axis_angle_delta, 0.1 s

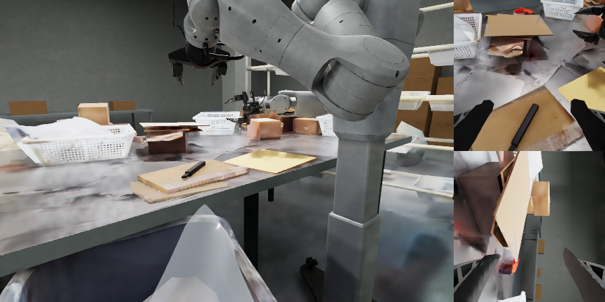R 582 48 191, 84 52 -13, 11 8 99, 71. L 255 398 302, 75 -33 -57, -39 -92 3, 82. Camera -381 778 266, 78 -59 -21, -61 -80 -2

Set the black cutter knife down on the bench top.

right position: -0.3 -1.0 0.5; rotation: 0.04 0.86 0.50 0.9; gripper: 7.2
